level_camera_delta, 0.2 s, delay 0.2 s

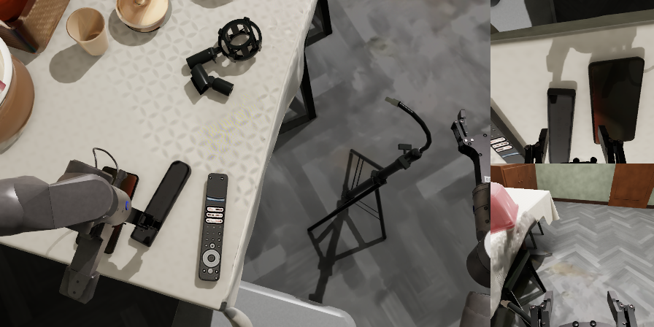R 413 871 316, 15 29 94, 99 -3 -14, 70. L -196 947 161, 4 100 8, -93 1 36, 65. Camera 1008, 0 96 26, 100 0 0

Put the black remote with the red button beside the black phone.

L516500491498517502499
